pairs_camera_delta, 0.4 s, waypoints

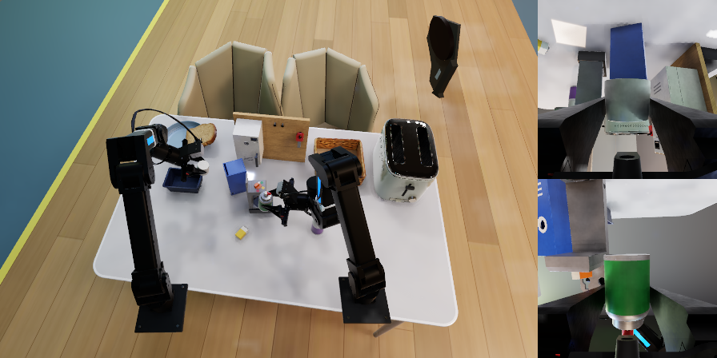R -9 71 1058, -96 -4 28, -19 82 -54, 47. L -236 -43 1130, 71 29 64, -11 -86 51, 43. Camera 1101, -3 -53 -84

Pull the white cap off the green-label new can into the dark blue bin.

R: position x=+0 y=+0 z=+0 rotation rx=+0.0 ry=+0.0 rz=+0.1 grip=-45 | L: position x=-61 y=+14 z=+69 rotation rx=-1.9 ry=-4.6 rz=+0.6 grip=-43
